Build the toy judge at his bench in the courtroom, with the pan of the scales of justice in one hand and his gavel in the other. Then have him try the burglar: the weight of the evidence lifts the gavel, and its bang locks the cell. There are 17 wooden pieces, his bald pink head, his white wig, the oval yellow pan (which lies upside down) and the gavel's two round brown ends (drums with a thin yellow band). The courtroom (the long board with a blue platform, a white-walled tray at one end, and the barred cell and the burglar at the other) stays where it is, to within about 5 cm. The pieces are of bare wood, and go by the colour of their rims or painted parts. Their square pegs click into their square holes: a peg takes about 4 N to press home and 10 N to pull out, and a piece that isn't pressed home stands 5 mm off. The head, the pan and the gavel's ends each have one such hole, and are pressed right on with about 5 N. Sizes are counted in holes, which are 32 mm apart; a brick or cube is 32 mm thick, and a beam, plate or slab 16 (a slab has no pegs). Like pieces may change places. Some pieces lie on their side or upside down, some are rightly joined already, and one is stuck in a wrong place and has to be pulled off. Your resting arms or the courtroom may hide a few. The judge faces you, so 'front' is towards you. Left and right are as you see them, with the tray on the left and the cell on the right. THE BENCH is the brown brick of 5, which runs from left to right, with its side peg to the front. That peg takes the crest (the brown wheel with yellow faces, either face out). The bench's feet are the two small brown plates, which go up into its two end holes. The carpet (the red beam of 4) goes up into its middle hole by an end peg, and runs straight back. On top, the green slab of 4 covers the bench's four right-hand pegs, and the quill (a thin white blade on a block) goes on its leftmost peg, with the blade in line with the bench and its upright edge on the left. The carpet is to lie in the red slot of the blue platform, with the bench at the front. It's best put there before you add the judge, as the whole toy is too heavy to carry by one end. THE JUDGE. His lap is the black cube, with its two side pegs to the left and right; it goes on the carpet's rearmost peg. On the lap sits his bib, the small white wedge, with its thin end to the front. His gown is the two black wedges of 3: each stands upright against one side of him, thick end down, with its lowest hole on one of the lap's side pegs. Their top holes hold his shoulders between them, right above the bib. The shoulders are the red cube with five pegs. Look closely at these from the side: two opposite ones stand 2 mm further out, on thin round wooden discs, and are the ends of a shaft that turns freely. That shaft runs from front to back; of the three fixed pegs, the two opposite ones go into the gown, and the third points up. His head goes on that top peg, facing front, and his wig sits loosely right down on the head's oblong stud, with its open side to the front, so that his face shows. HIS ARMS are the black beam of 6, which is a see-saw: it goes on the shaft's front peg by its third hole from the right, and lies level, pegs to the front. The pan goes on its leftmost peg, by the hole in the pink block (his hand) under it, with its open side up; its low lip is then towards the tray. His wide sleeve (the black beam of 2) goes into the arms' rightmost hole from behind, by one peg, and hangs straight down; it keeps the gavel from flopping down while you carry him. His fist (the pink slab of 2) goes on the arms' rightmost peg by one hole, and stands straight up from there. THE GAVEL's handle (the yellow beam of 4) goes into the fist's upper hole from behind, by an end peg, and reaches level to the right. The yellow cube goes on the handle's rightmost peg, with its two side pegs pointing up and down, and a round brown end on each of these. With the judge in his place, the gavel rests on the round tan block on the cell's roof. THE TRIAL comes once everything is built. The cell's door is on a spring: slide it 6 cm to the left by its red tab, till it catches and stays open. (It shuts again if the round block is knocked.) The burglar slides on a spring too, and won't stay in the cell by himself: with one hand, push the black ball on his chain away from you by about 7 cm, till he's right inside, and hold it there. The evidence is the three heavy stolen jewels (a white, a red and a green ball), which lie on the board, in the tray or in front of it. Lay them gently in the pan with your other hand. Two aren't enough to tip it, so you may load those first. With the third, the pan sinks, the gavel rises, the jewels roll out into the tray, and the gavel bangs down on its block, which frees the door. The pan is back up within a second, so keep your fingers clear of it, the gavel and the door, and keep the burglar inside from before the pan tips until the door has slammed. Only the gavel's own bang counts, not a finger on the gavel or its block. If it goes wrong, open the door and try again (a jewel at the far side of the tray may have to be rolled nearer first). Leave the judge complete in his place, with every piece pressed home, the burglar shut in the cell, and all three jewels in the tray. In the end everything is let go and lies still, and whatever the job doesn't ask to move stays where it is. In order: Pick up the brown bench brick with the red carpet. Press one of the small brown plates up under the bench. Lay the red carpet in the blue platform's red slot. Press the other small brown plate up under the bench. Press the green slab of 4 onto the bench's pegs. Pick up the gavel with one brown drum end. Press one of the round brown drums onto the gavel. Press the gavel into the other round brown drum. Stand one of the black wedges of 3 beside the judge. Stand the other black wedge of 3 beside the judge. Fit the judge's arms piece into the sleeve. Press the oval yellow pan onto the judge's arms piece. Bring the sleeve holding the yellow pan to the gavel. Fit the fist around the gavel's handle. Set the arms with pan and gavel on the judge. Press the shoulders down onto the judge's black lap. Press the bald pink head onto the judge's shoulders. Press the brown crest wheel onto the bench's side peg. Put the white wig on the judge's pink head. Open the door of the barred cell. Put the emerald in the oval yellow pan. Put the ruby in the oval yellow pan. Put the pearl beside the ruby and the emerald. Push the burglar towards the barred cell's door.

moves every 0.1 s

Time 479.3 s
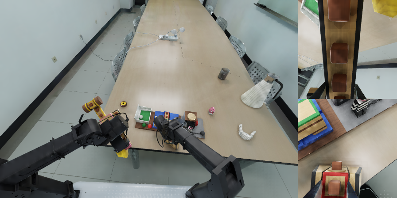C547 R543678342535586536572500431026 L463640338500575567415535460031

hold
hold
R499500500500500500474
R499500500500500500474
R500500500500500500488
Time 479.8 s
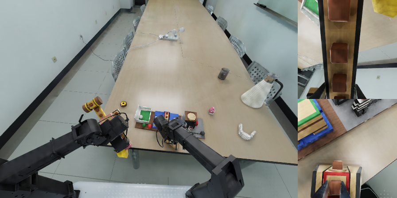C547 R543678342535587536573500431013 L463640338500575567415535460031

R500500500500500500489
R500500500500500500489
R500500500500500501489
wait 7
R499491500 L500498502500497497490
R499483500 L501496503499494493490
R501469500 L502493504498492489490
